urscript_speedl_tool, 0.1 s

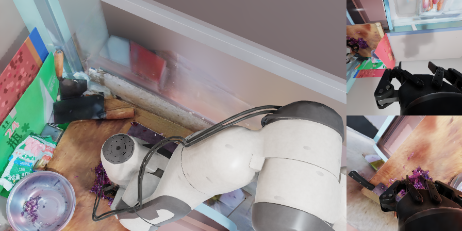R -120 1190 306, -2 100 -1, -94 -2 -34, 43. L -255 851 -179, -45 87 21, -47 -3 -88, 88. Camera 1250, 0 91 41, 100 0 0

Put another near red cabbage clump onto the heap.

speedl(in_tool([-0.063, 0.024, -0.001, 0.04, -0.02, 0.69]), a=5) # right
rq_move(132) # right
speedl(in_tool([0.000, 0.000, 0.000, 0.00, 0.00, 0.00]), a=5) # left
rq_move(0) # left
